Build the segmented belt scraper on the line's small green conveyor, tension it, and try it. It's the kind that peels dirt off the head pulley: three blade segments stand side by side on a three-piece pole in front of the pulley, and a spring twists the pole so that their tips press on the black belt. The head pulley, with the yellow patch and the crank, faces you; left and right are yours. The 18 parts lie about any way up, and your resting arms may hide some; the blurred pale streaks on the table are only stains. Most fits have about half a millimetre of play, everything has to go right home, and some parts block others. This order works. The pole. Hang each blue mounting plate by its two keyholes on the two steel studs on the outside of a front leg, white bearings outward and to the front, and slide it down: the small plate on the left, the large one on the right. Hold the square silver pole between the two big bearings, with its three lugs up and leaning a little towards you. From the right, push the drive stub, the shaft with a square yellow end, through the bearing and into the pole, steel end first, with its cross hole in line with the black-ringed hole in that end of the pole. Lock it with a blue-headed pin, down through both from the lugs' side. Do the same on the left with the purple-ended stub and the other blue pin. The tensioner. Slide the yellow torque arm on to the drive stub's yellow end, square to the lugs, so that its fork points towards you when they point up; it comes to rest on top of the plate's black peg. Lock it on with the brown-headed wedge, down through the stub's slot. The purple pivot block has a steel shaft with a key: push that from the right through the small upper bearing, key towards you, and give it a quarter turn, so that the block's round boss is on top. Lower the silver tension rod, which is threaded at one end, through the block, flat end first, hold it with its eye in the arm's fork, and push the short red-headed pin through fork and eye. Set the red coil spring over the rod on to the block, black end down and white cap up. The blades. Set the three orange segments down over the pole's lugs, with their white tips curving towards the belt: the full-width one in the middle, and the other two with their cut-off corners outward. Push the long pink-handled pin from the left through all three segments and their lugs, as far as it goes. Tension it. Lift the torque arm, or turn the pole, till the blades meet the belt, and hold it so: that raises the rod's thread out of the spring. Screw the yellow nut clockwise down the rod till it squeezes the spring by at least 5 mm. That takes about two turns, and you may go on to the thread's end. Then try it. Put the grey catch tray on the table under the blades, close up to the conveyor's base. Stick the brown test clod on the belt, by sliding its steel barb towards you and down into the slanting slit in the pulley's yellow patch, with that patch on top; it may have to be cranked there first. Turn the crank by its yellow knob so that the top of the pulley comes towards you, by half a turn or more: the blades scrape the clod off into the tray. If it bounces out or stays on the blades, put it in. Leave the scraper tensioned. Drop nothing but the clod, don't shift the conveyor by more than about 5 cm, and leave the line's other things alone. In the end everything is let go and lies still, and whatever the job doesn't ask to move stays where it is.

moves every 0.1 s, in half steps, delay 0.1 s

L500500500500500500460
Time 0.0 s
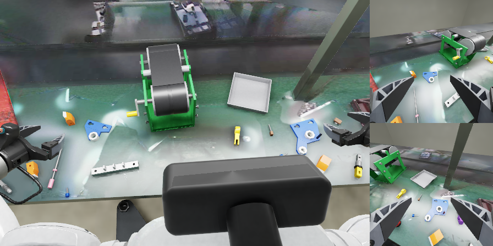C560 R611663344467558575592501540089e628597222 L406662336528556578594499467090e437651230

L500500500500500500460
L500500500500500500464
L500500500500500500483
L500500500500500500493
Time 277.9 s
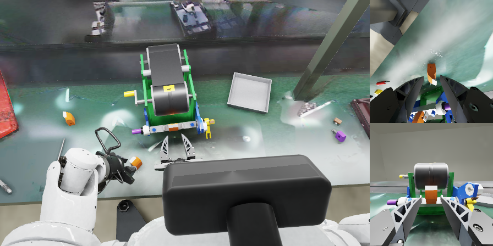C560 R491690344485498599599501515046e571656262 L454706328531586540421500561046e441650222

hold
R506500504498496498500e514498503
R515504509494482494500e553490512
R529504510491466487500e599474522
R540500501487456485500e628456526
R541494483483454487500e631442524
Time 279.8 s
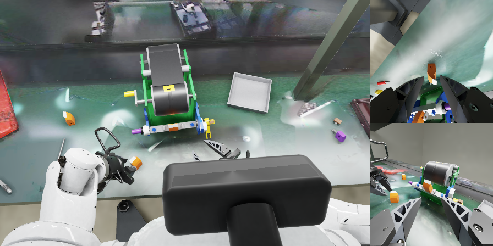C560 R512684333439519577575486564046e617631263 L454706327531586540421500561046e440650222

hold
hold
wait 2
R502502502500498500500e502498502
R504508504498492498500e506490504
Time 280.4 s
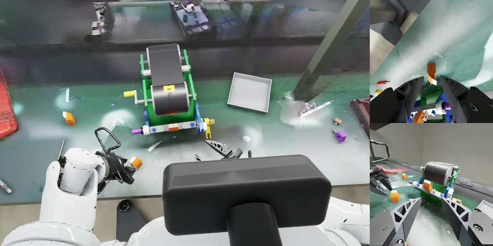C560 R512683332438520576575486565046e618630263 L454706327531586540421500561046e440650222

R511514511494488494500e513480511
R521514518493484491500e519470515
R531514520491480489500e523460516
R540512523489480489500e525454516
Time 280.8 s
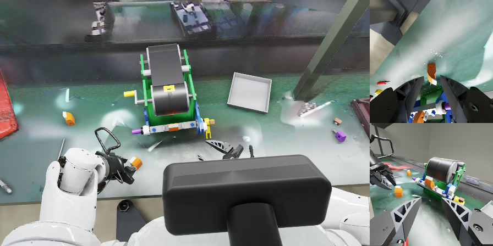C560 R514686333431526568567487573046e620625265 L454706327531586540421500561046e440650222

R548502526489480491500e527448514
R552494524488478493500e525446510
R557486520486480493500e526444506
R559476521488484495500e522446502
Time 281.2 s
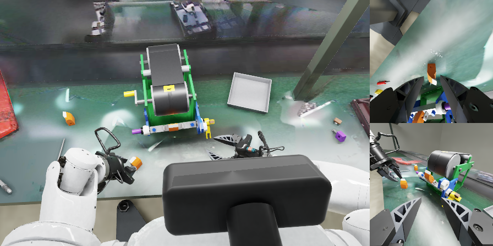C560 R523687336423536552553492584046e625615267 L454706327531586540421500561046e440650222

R555466518490486497500e520450498
R551464514490488499500e516456495
R543464511494490502500e513462493
R533470511496492502500e508472495
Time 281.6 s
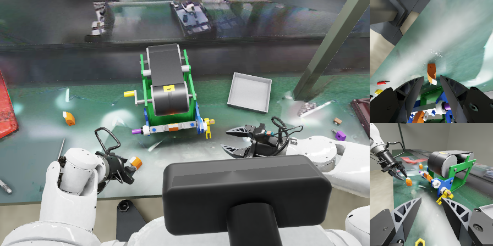C560 R532680338418541540544499590046e629606267 L454706327531586540421500561046e440650222

R522484506e504484496
R510496503e502494498
hold
hold
